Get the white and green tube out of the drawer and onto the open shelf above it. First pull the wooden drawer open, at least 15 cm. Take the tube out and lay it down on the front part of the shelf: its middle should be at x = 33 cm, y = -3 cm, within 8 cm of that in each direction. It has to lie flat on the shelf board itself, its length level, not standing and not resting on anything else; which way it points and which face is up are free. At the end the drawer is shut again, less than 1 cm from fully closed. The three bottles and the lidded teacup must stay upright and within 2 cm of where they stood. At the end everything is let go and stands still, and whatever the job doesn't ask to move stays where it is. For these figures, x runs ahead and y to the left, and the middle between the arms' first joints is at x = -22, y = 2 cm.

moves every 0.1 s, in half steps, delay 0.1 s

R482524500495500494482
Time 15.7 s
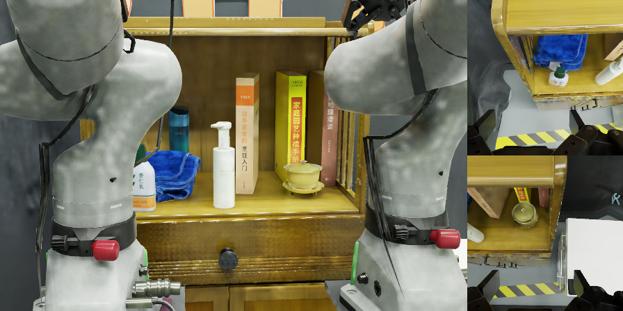C512 R569512549495588547600501509088e567464398 L430509538496587548600502505089e457464389

R466548497491502491482
R464552498489502489485
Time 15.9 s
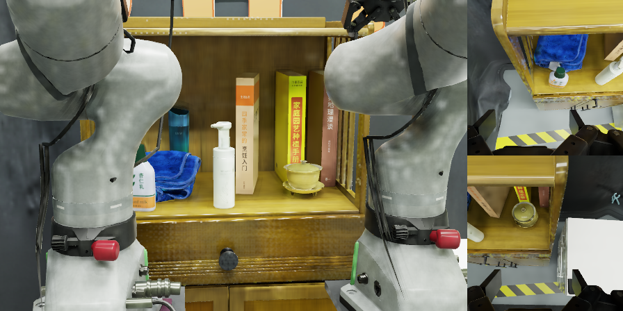C512 R568514548496589545600499510075e566464398 L430509538496587548600502505089e457464389

R454562501489504487495
R450566505489504487500
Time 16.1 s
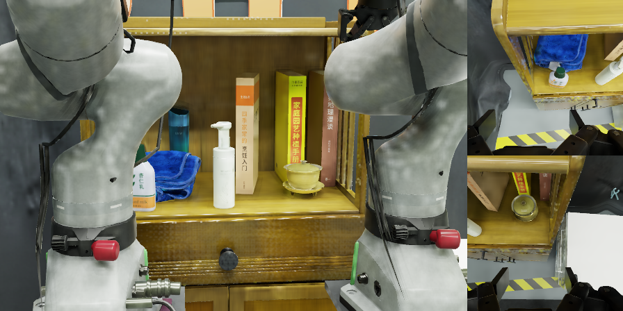C512 R566517547499591542600497509070e566463399 L430509538496587548600502505089e457464389

R444572506488504485500
R454560507491504489500
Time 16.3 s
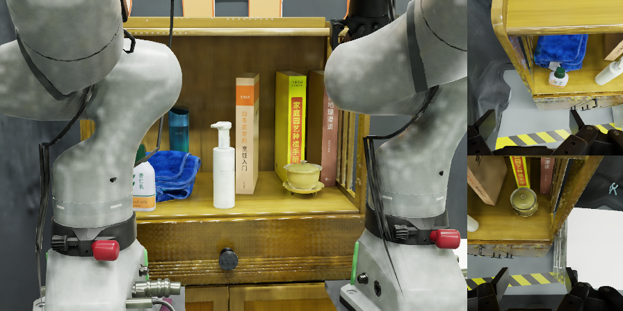C512 R561524547504592539599493509070e564460401 L430509538496587548600502505089e457464389

R453562509489504489500
R451564509489504489500
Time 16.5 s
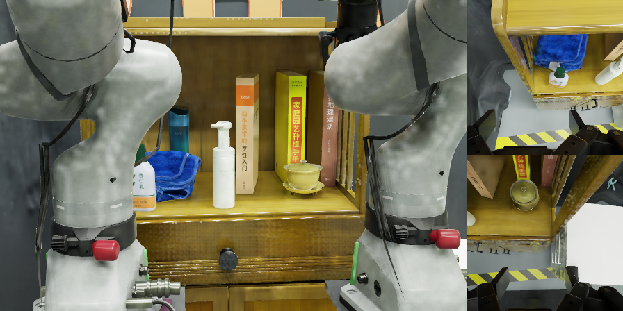C512 R559527547506593536599490508070e564459403 L430509538496587548600502505089e457464389

R443572508487504487500
R450562507489504489500
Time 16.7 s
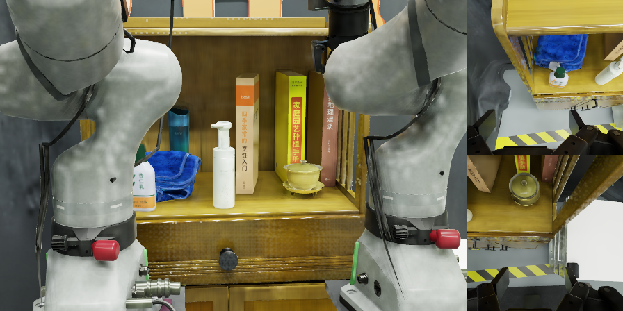C512 R556532547510594533599487508070e563456406 L430509538496587548600502505089e457464389

R448564507489504489500
R444568508489504489500
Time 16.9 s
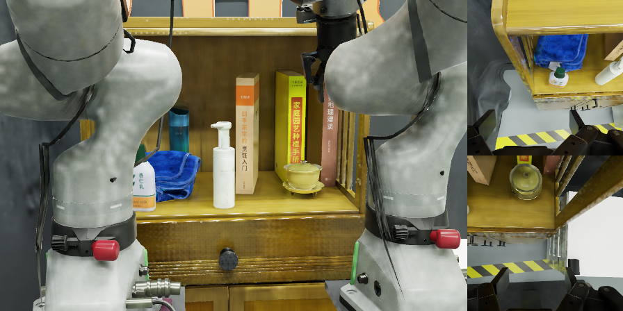C512 R552538546514595529598483508070e561452411 L430509538496587548600502505089e457464389

R439572508487504487500
R447558509489502489500
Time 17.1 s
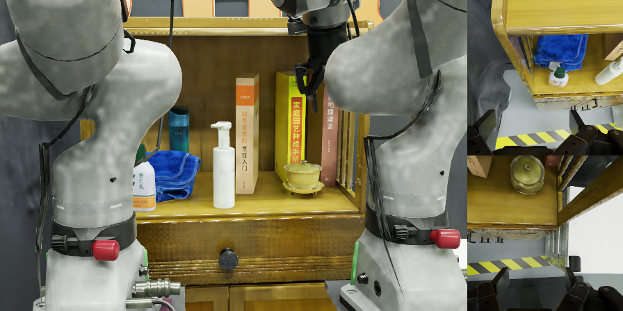C512 R549542546517595527598481507070e560450414 L430509538496587548600502505089e457464389

R445560512489502491500
R443562516491504491500
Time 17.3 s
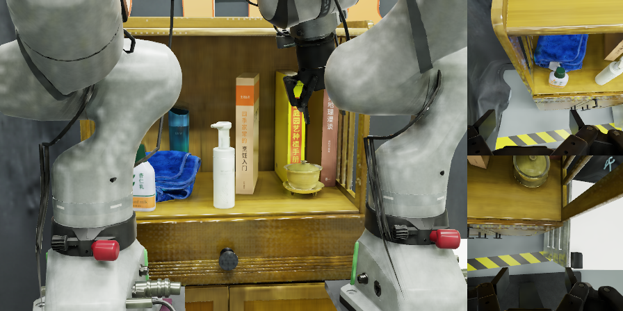C512 R544548545520595523597477508070e558446420 L430509538496587548600502505089e457464389

R439568516491504489500
R451556517493504491500
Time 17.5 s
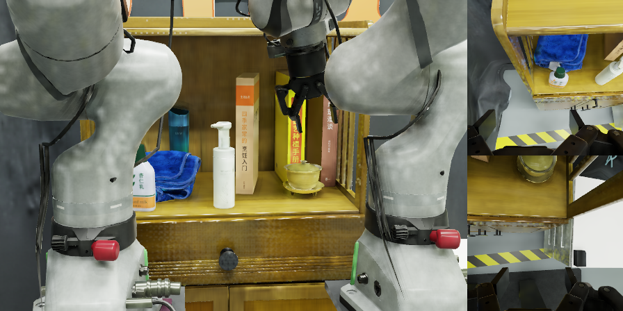C512 R541552545522595521597476508070e557444424 L430509538496587548600502505089e457464389

R452560519493502491500
R450562521495502492500
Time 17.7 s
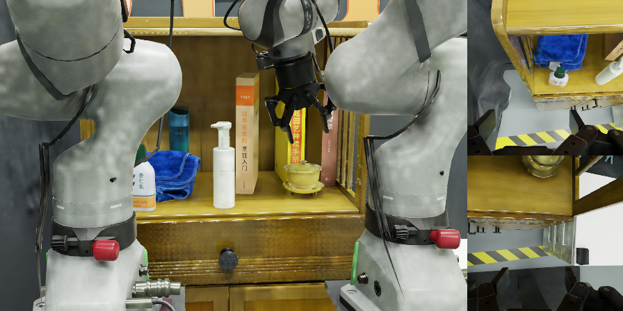C512 R537557545525595519596473508070e555442430 L430509538496587548600502505089e457464389

R444570520495502492500
R449560517495502494500
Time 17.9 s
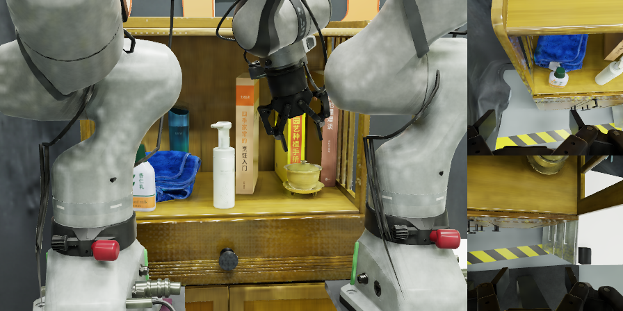C512 R534561545527595518595471508070e553440436 L430509538496587548600502505089e457464389

R446562518
R442566520500502496500
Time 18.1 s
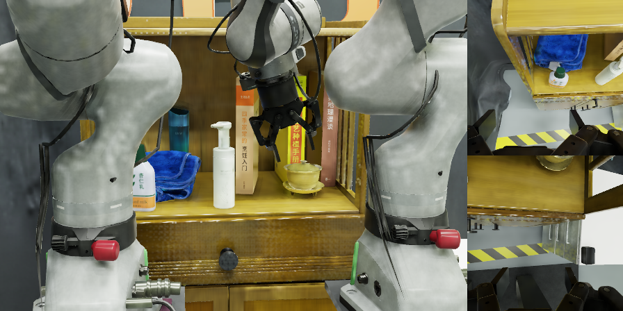C512 R531566545529594516595469509070e551438442 L430509538496587548600502505089e457464389

R438572520
R446562518
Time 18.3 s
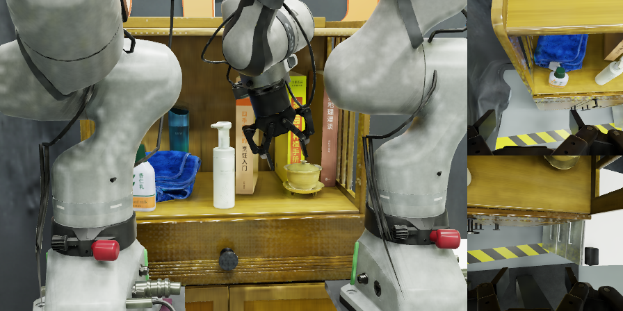C512 R527571545531594517594467509070e550438449 L430509538496587548600502505089e457464389

R442564518
R438568520502502502500
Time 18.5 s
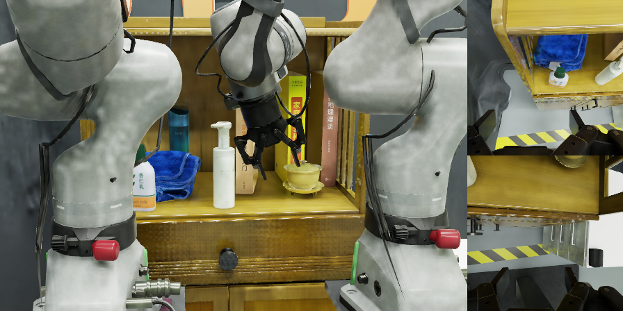C512 R524576546532593517594466509070e549437456 L430509538496587548600502505089e457464389

R432574521
R437564516503500506500
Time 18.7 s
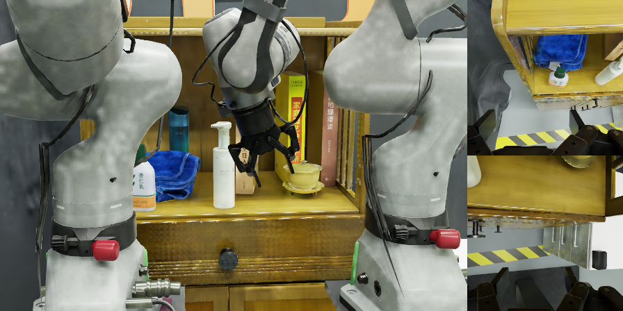C512 R521580547534592519593464509070e549437464 L430509538496587548600502505089e457464389

R433568513501502508500
R433572515501502506500
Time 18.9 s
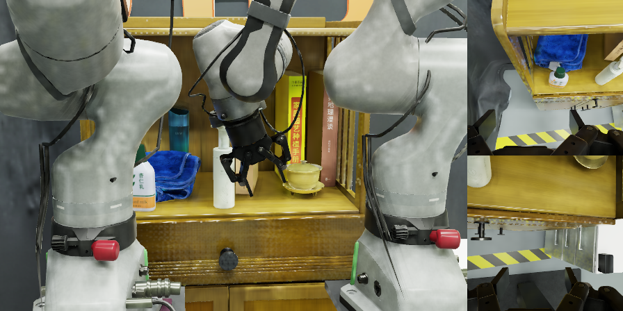C512 R517585547533592520593464509070e550438474 L430509538496587548600502505089e457464389

R429578515502502504500
R441566512
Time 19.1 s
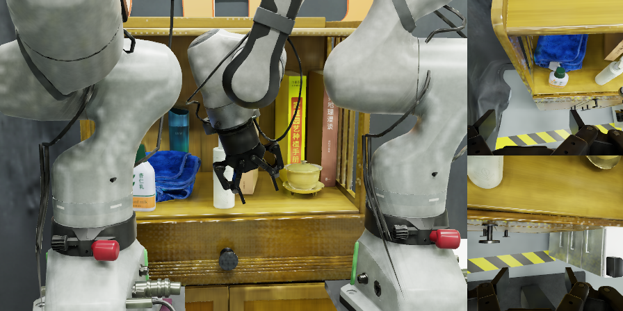C512 R513589548532592522593466509070e552440483 L430509538496587548600502505089e457464389

R445572514502502502500
R449576517
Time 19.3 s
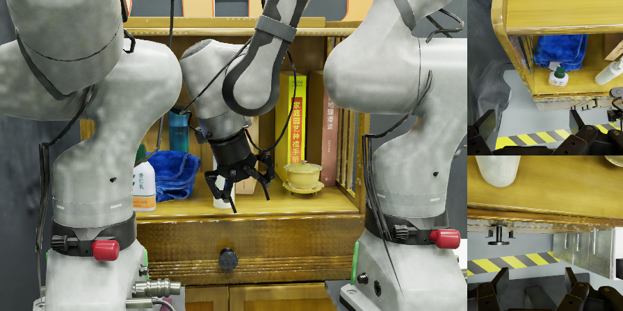C512 R508594548531593522594467509070e553443492 L430509538496587548600502505089e457464389

R448584519506502499500
R457570516
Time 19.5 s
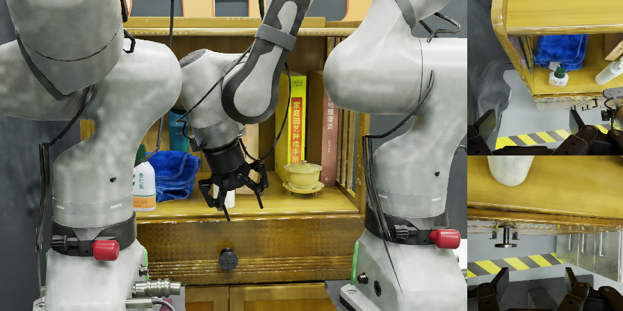C512 R505599548530593523594467509070e553447500 L430509538496587548600502505089e457464389

R462578520
R469582527504502498500
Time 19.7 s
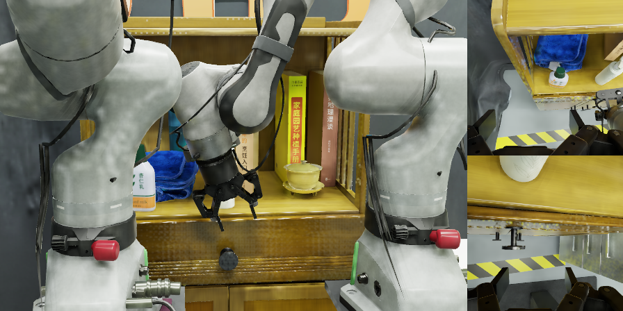C512 R502605548530593523594467509070e551451506 L430509538496587548600502505089e457464389

R473588531
R479578526
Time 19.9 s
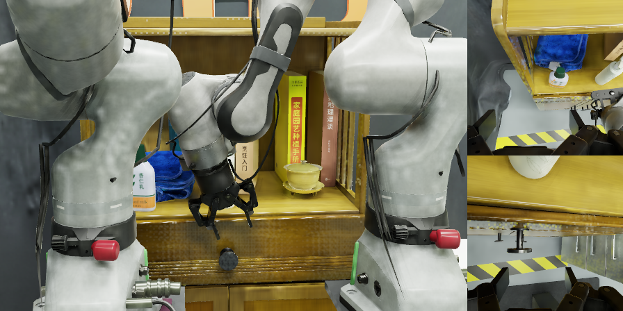C512 R500610549530592524594467509070e549455512 L430509538496587548600502505089e457464389

R485574526
R489564525
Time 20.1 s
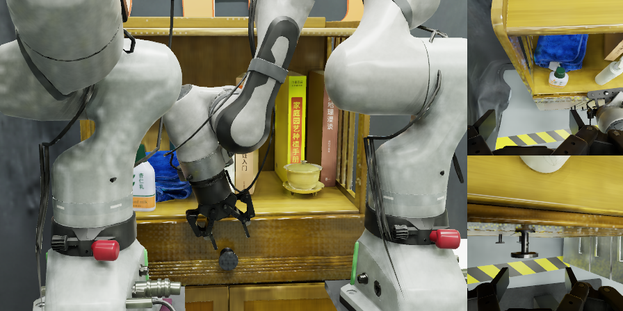C512 R499616550530592523594467509070e548460516 L430509538496587548600502505089e457464389

R493554527
R494546525506500497500
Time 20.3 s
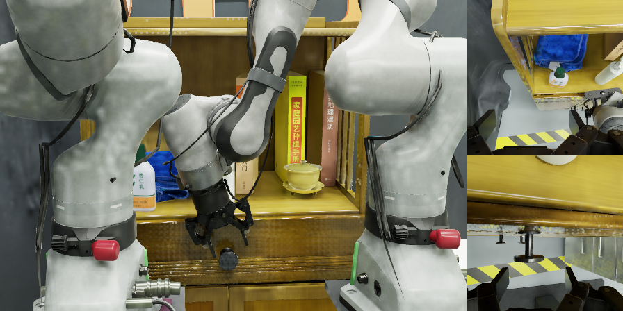C512 R498620551530593523594467509070e546464520 L430509538496587548600502505089e457464389

R496538522506500497500
R496530521506500497500
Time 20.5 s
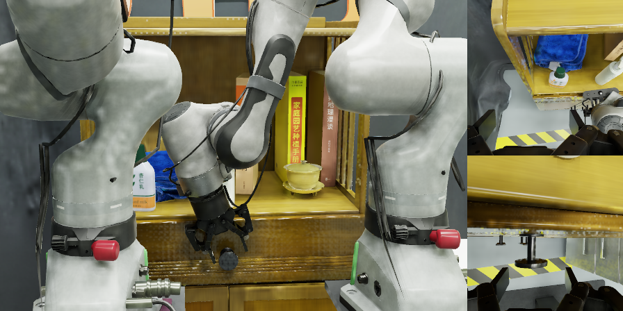C512 R498624552530592523594467509070e545467522 L430509538496587548600502505089e457464389

R498524518
R498520518
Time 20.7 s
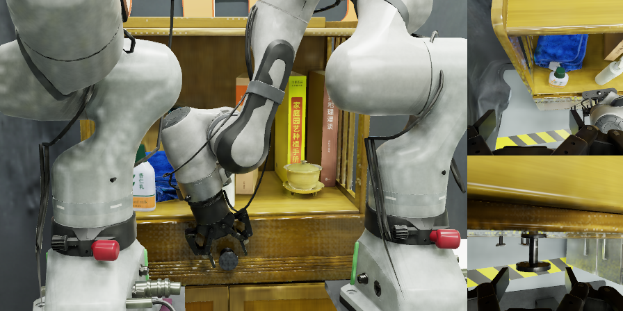C512 R498626552531592523594467509070e545469523 L430509538496587548600502505089e457464389

R498520518
R498520518
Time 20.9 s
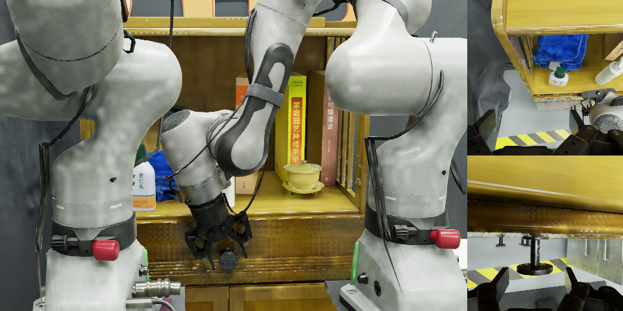C512 R498628553531592523594467509070e544470524 L430509538496587548600502505089e457464389

R500516516
R499510514
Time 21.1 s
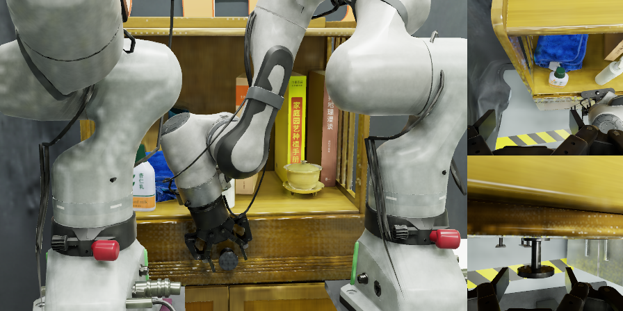C512 R498629553531592523594467509070e544471525 L430509538496587548600502505089e457464389

R499506514
R499502514
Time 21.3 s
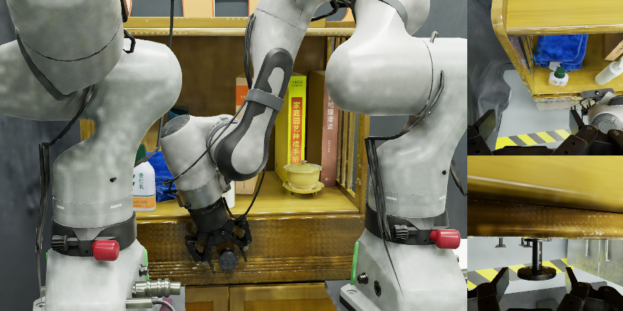C512 R498630553531592523594467509070e544472525 L430509538496587548600502505089e457464389

R499500514
R499498510
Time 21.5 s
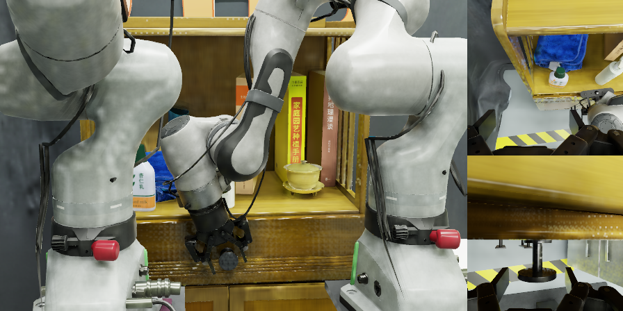C512 R498630554531592524594466508070e543472525 L430509538496587548600502505089e457464389

R499498506
hold
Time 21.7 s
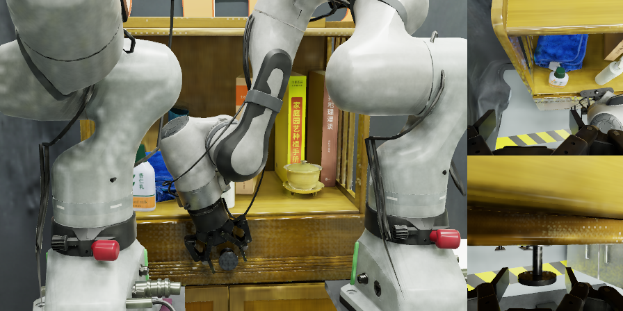C512 R497630555531592525594466508070e543472525 L430509538496587548600502505089e457464389

hold
hold
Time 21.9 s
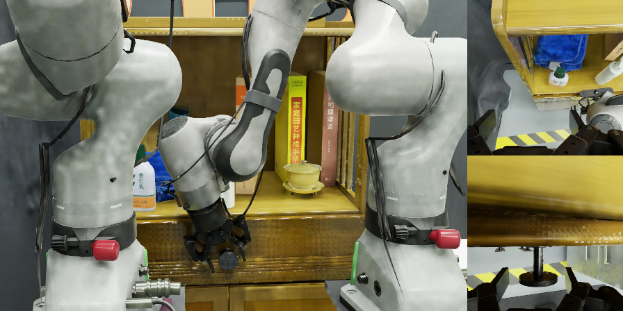C512 R497630555531592525594466508070e542472525 L430509538496587548600502505089e457464389

hold
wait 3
R502500500500500500460
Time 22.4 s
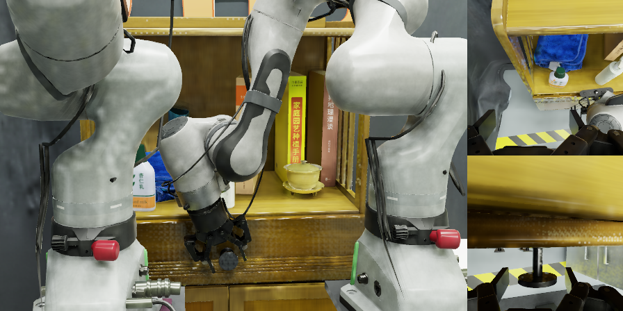C512 R497630555532591525594466508070e542472525 L430509538496587548600502505089e457464389

R502498500500500500460
R502500500500500500460
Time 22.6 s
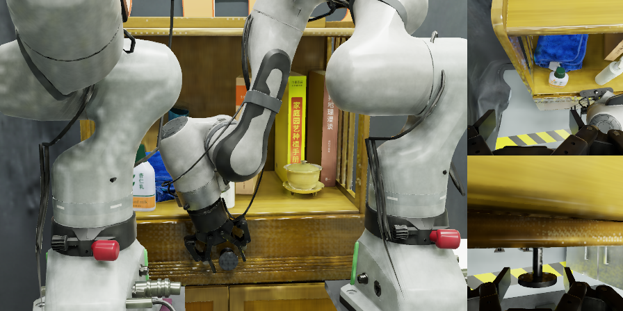C512 R497630555532591525594466508062e542472525 L430509538496587548600502505089e457464389

R502500500500500500460
R500500498500500500460
